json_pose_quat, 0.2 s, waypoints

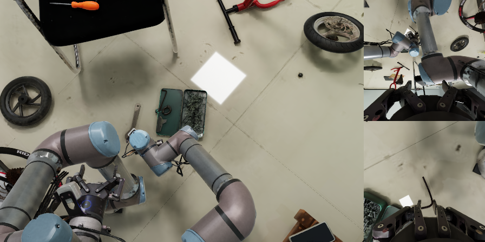R 245 114 63, 0 0 -100, -41 91 0, 36. L 130 166 623, 80 10 -59, -5 99 11, 87. Camera 113 -105 1439, 20 6 -98, 8 -100 -4
{"right": {"position": [0.245, 0.114, 0.063], "rotation": [0.002, 0.208, -0.978, 0.001], "gripper": 0.036}, "left": {"position": [0.130, 0.166, 0.623], "rotation": [0.451, 0.005, 0.891, 0.061], "gripper": 0.087}}

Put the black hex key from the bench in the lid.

{"right": {"position": [0.352, 0.108, 0.063], "rotation": [0.002, 0.035, -0.999, 0.001], "gripper": 0.000}, "left": {"gripper": 0.088}}
